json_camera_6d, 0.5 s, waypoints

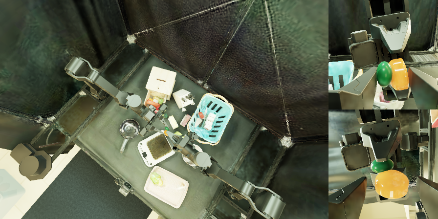R 16 117 755, -78 -62 13, -11 33 94, 51. L 6 95 755, 78 61 -14, -63 76 -15, 27. Camera 971, 0 -26 -96
{"right": {"position": [0.016, 0.117, 0.755], "rotation": [0.620, -0.716, 0.320, -0.108, 0.326, 0.939], "gripper": 0.051}, "left": {"position": [0.006, 0.095, 0.755], "rotation": [-0.017, -0.208, -0.978, -0.629, 0.762, -0.152], "gripper": 0.027}}

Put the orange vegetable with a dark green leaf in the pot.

{"right": {"position": [0.008, 0.109, 0.757], "rotation": [0.616, -0.718, 0.324, -0.110, 0.329, 0.938], "gripper": 0.022}, "left": {"position": [0.006, 0.095, 0.752], "rotation": [-0.024, -0.218, -0.976, -0.633, 0.759, -0.154], "gripper": 0.017}}
